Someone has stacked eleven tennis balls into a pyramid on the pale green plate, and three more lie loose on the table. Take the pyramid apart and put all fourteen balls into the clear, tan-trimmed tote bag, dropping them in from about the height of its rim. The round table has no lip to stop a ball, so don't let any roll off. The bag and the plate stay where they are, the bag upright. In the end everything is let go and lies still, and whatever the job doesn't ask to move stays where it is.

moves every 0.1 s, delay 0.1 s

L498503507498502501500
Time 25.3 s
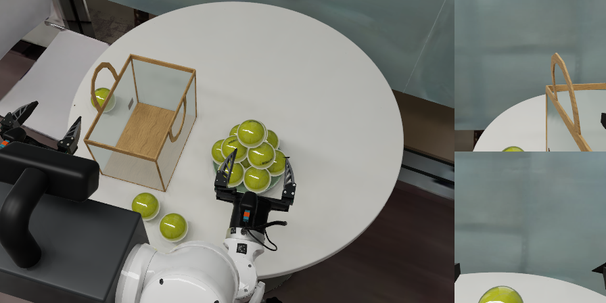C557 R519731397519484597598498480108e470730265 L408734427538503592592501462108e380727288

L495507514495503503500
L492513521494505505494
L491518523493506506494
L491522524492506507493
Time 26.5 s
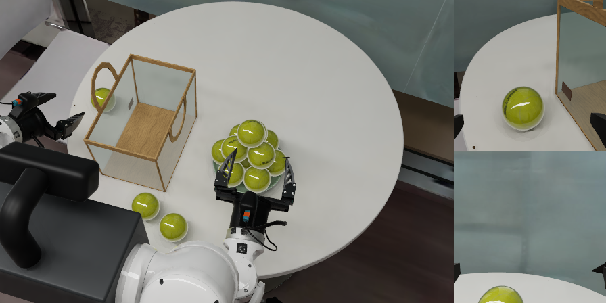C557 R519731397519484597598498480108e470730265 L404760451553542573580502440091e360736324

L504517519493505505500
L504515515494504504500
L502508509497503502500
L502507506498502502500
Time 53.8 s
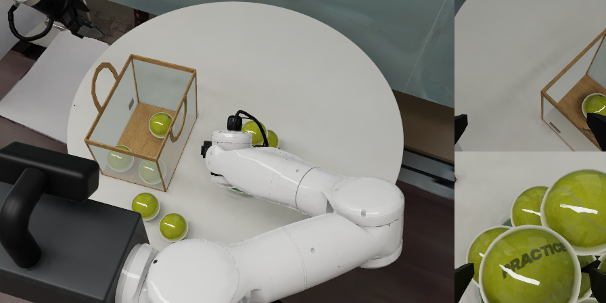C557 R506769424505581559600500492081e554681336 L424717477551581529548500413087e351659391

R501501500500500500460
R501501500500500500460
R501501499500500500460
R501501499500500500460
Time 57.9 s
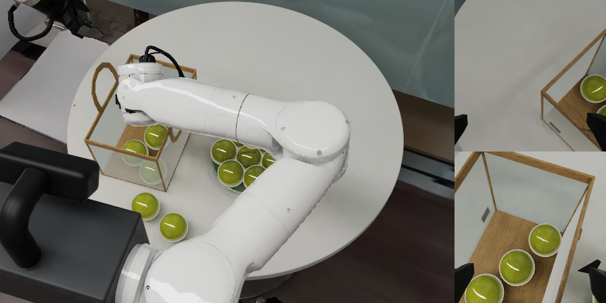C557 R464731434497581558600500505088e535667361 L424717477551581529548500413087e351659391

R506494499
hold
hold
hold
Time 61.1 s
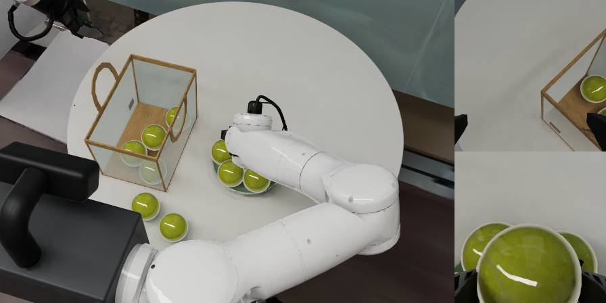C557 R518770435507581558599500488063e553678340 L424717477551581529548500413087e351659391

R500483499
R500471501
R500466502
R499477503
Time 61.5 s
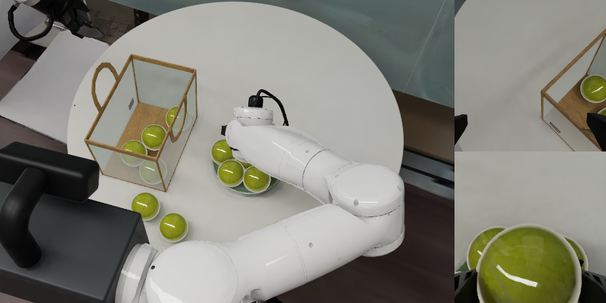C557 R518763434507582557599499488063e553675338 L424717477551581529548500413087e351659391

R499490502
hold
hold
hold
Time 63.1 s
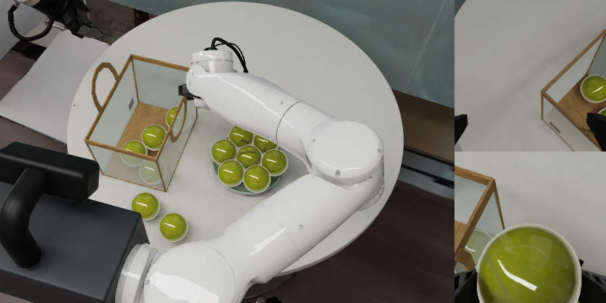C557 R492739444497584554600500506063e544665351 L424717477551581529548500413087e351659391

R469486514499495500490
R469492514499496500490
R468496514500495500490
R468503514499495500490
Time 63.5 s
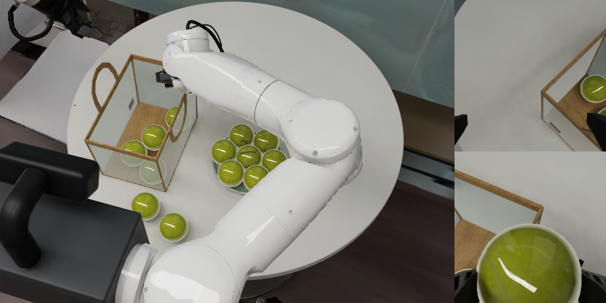C557 R479734450494585553599499513063e536662359 L424717477551581529548500413087e351659391

R468508513499495500490
R469512513499495500490
R470514512498495500490
R471516512498495500490
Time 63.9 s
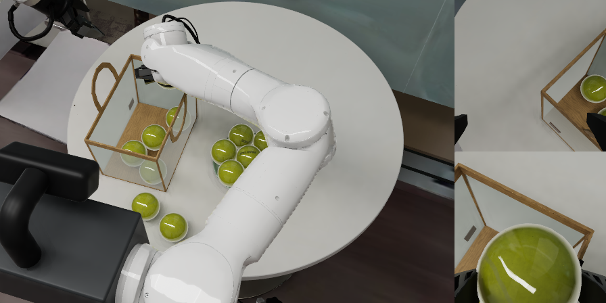C557 R466737455490586551598499521063e527664366 L424717477551581529548500413087e351659391

R473516511499495500490
R480514508499497500490
R485511506499498500490
R493507504500499500526
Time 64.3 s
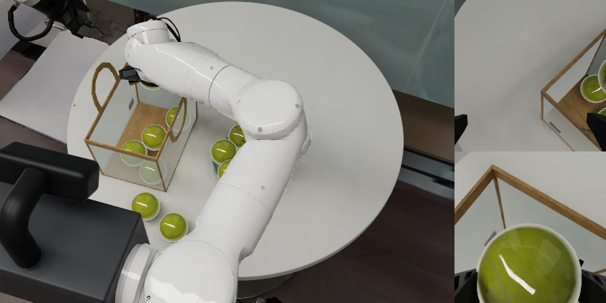C557 R456742458487586549596500526063e519667371 L424717477551581529548500413087e351659391

R498506501500500500526
R500501500500500500522
R500497500500500500505
R504490497
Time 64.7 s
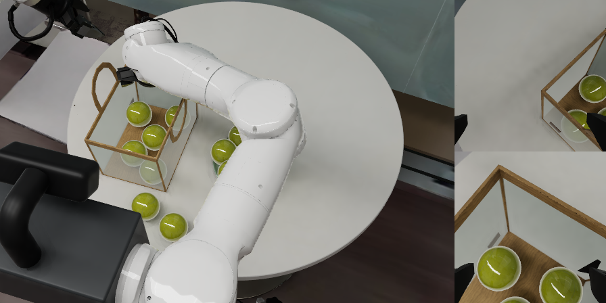C557 R455743459486586549596500527088e518668371 L424717477551581529548500413087e351659391

R508485494
R520478485499500500500
R529472476498500499500
R531471475498501499500
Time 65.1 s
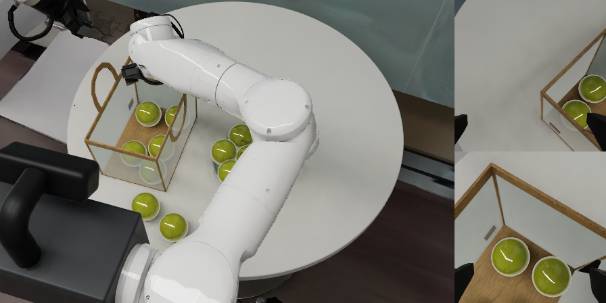C557 R461736454487587547596500527088e524664368 L424717477551581529548500413087e351659391

R526474476498500499500
R515486487
R505495497
hold
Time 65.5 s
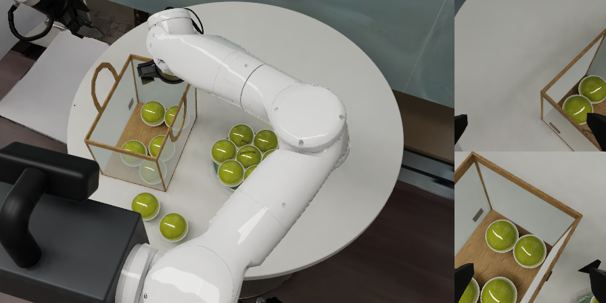C557 R470728447488588546597499526088e533658361 L424717477551581529548500413087e351659391

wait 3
R506503499e503500498
R526512498500502498500e512501491
R552523494501504496500e523502480
R570534485501504495500e532504470
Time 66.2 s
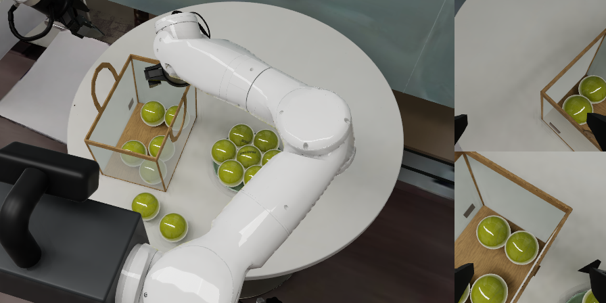C557 R477731447490588546597498525088e536659358 L424717477551581529548500413087e351659391

R579543472500503495500e536506461
R578550458498502496500e537508454
R570553445496501498500e534510449
R554553436495500501500e529512447
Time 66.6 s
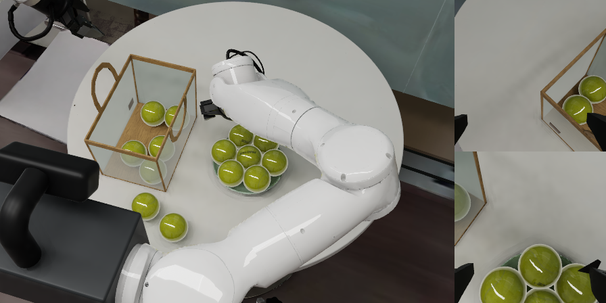C557 R507749435497588547597491523088e549661342 L424717477551581529548500413087e351659391

R536549433495499504500e523513449
R520541438495499505500e517512455
R508530451496499505500e510510465
R501517470498499504500e505506479
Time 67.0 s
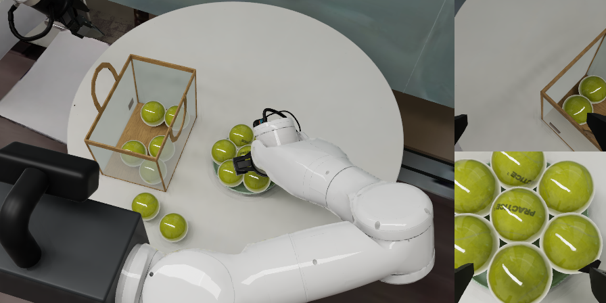C557 R521767410492591541597497525088e558666324 L424717477551581529548500413087e351659391

R500507488e502502491
R500501498
hold
hold
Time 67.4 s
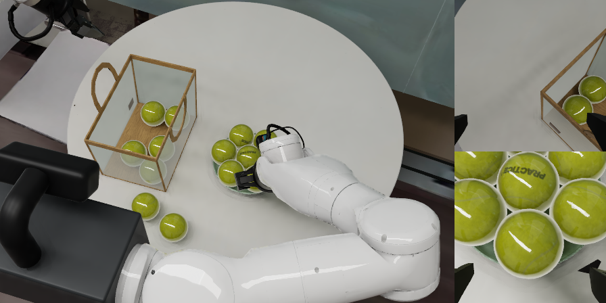C557 R521770405490591539597500525088e559667320 L424717477551581529548500413087e351659391

hold
R499509506500500500486
R498519510500500500486
R498526511500500499491
R498527510
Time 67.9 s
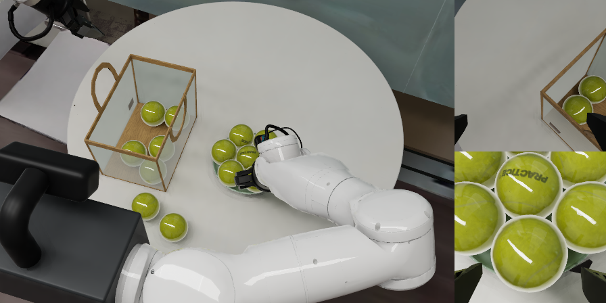C557 R520774407490591540597500525075e558668324 L424717477551581529548500413087e351659391

R498523508
R499519507
R500510504499500500460
R500503502499500500460
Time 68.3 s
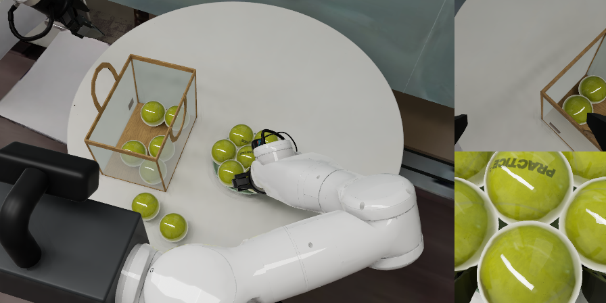C557 R520782410490591540597499525069e556671332 L424717477551581529548500413087e351659391

R500500501500500500460
R500500501500500500460
R500500501500500500460
R500491501
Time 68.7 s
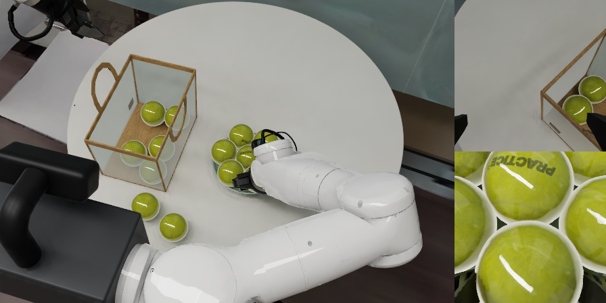C557 R520783410490591539597500525063e556671332 L424717477551581529548500413087e351659391

R500482501
R500472502
R500467501
R500478502
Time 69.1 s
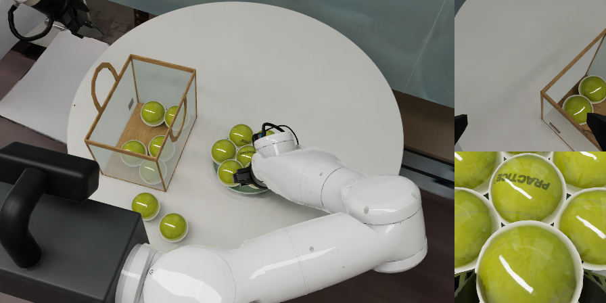C557 R520776410490592539597500525063e557669330 L424717477551581529548500413087e351659391

R499492502
hold
hold
R492489502502501501490
R483479505504501501490
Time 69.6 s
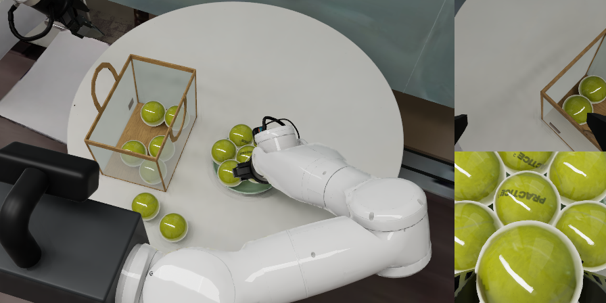C557 R519771411490591540597500525063e557667327 L424717477551581529548500413087e351659391

R471468511506501501490
R464462514507502501490
R459460515508501502490
R458461515507501502490
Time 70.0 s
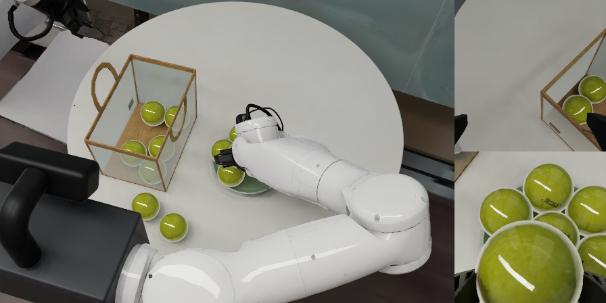C557 R508759415490588547598499521063e556664329 L424717477551581529548500413087e351659391

R457464515507502501490
R456464516508501501490
R459471513507501501490
R464475513506501501490
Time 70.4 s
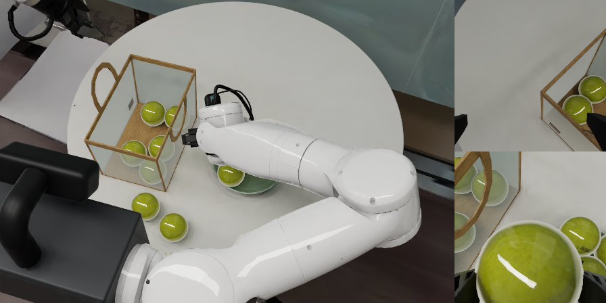C557 R492745421491582556598499518063e553660336 L424717477551581529548500413087e351659391

R467480510505500501490
R470483510504501501490
R470487509504501501490
R469488511505501500490
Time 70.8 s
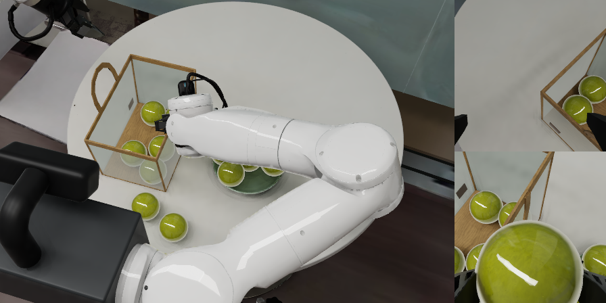C557 R479737425491578562599499516063e547657345 L424717477551581529548500413087e351659391

R469491510504501500490
R468492511504501501490
R469496512504501501490
R469500511504501501490
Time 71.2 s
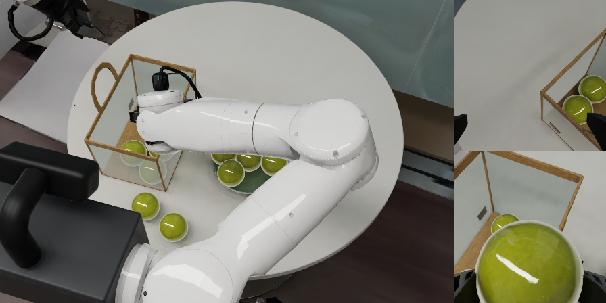C557 R466733429491574567599499514063e539656355 L424717477551581529548500413087e351659391

R470507510504501501490
R471511510504501501490
R474517509504502501490
R477520508504502500490
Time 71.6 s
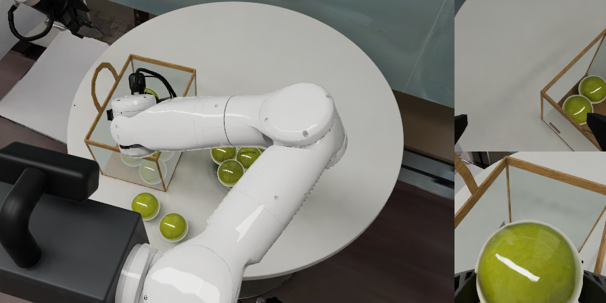C557 R454736434492570571599500512063e529660364 L424717477551581529548500413087e351659391

R484520505
R490516503501500500490
R497509503502501501526
R499506500501500500526
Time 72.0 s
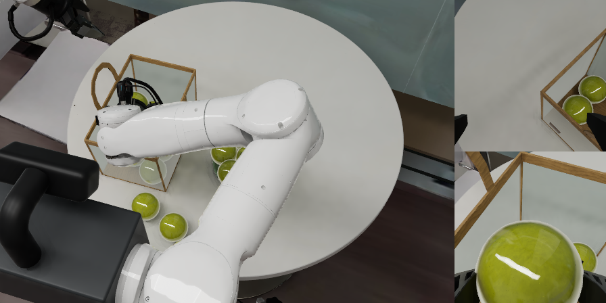C557 R448742436492567574599500510064e523664369 L424717477551581529548500413087e351659391

R500500500500500500522
R500496500499500500505
R507488497
R514480494
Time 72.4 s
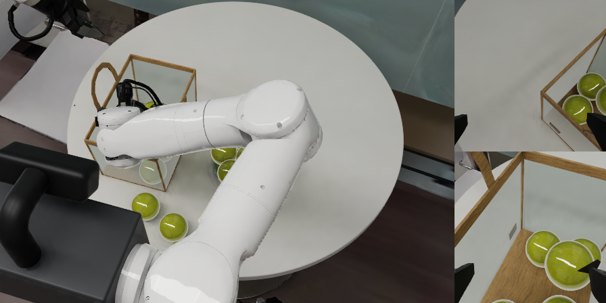C557 R449742435492567574599500510087e523664368 L424717477551581529548500413087e351659391

R523476488500501500500
R529474484499502500500
R533474482497502500500
R532474482497503500500
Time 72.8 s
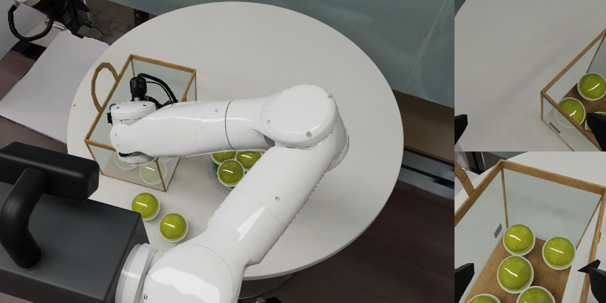C557 R459733430494569572600500508087e532658361 L424717477551581529548500413087e351659391

R532474483497504500500
R531474483496504500500
R519483491498502500500
R505492498
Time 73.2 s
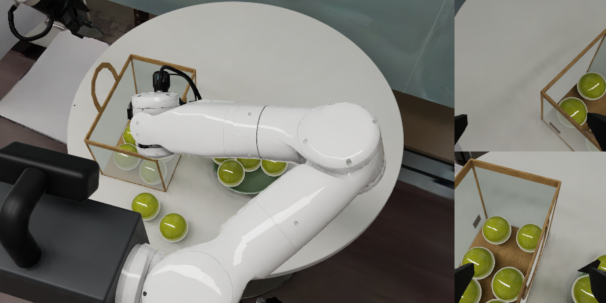C557 R471724423497573569600501503087e542653350 L424717477551581529548500413087e351659391

hold
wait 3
R509510500499501500500e503504498
R529535500498504500500e511514492
R554569492495508500500e520527484
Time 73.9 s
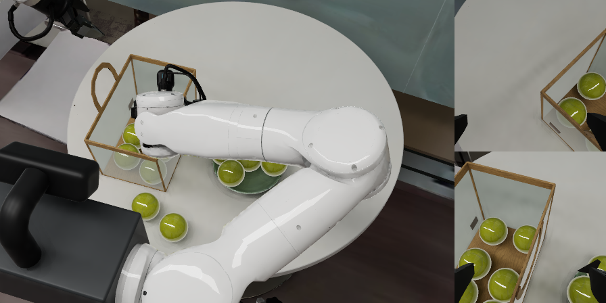C557 R474726424498572569600501503087e545655347 L424717477551581529548500413087e351659391

R567593476492509500500e524535476
R566600457490507499500e524535471
R553589448490504499500e519529472
R532559458493502500500e511518480
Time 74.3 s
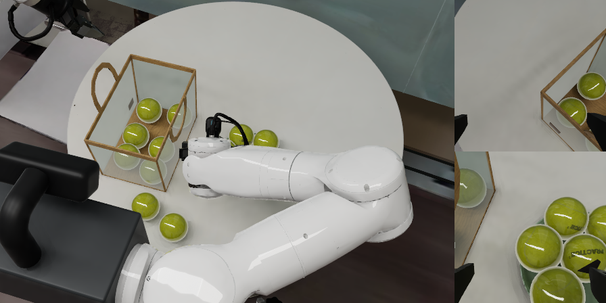C557 R497759414504578563600500494087e552666339 L424717477551581529548500413087e351659391

R514526479496501500500e505508491
R504506495
hold
hold
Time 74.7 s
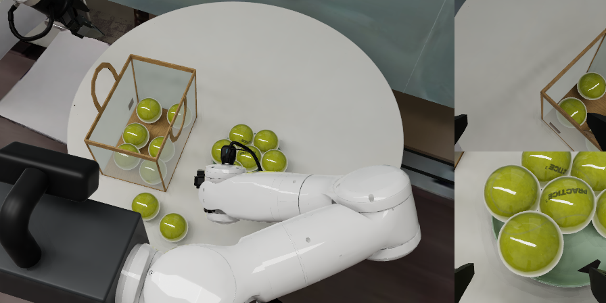C557 R503769406504581559600500493087e555670335 L424717477551581529548500413087e351659391

hold
R503511507
R504522515500501501500
R503527519
R503528520
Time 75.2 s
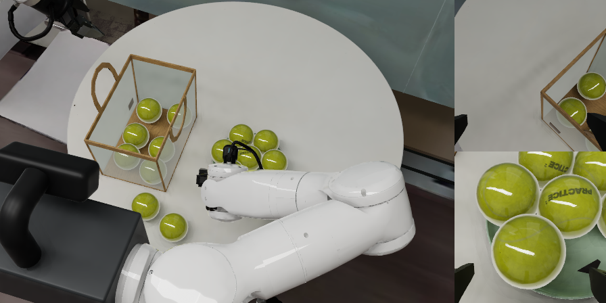C557 R504775410504581559600501493087e553672338 L424717477551581529548500413087e351659391

R501523516
R501517512
R500509506500500499460
R500503502500500499460
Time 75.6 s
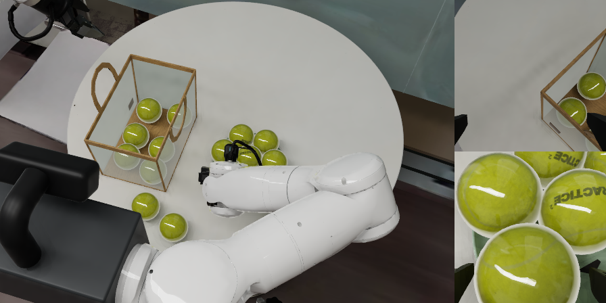C557 R504783415504581558600500492081e550676344 L424717477551581529548500413087e351659391

R500500500500500500460
R500500500501500500460
R500500500501500500460
R500500500500500500460
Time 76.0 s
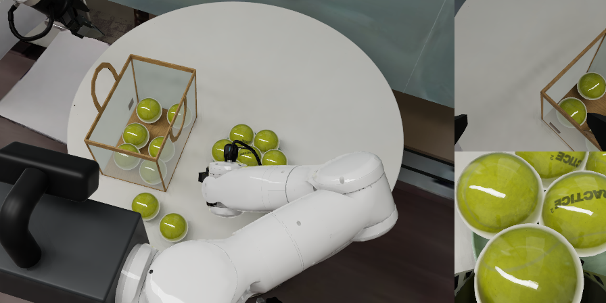C557 R504783416504581559600500492064e550676344 L424717477551581529548500413087e351659391

R500491500
R500482500
R500472502
R499467502
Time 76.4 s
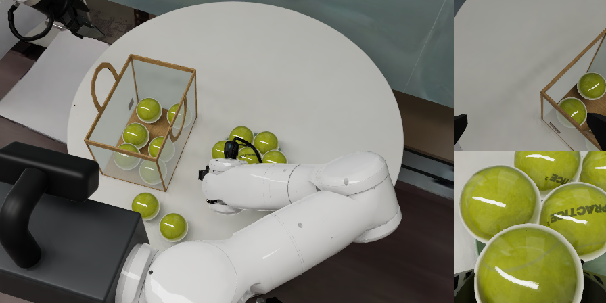C557 R505779415505581558600500492064e551674343 L424717477551581529548500413087e351659391

R499478502
R499491502
hold
hold
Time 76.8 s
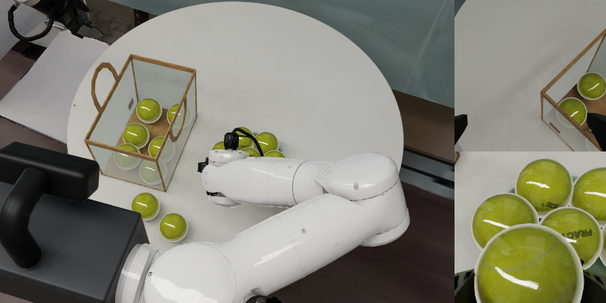C557 R505772416505581559600500492064e552670340 L424717477551581529548500413087e351659391

R493487503500496500490
R486475507500492500490
R477460514501488501490
R472453517501485500490
R469449521502484500490
